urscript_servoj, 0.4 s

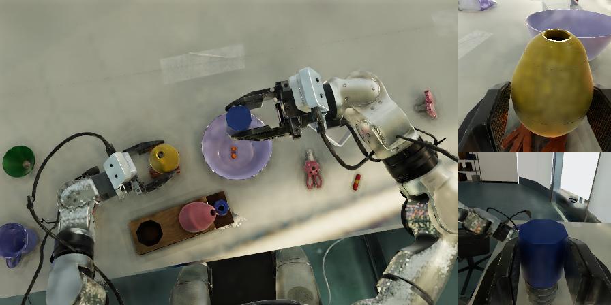R joints -73 -59 46 15 78 6 66, 306 -20 268, -6 100 1, 100 5 3, 33. L joints -43 45 -51 52 -62 -33 -68, 322 106 44, 32 -93 -20, -95 -32 -2, 54. Camera 146 16 822, 21 -3 -98, -16 -99 0
servoj([-1.2679, -1.0213, 0.8110, 0.2562, 1.3581, 0.1058, 1.1557]) # right
rq_move(151) # right
servoj([-0.7499, 0.7924, -0.8919, 0.9116, -1.0856, -0.5751, -1.1836]) # left
rq_move(86) # left

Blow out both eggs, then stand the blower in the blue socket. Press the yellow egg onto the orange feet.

rq_move(255) # right
servoj([-0.7537, 0.7823, -0.8927, 0.9303, -1.0878, -0.5673, -1.1937]) # left
rq_move(26) # left
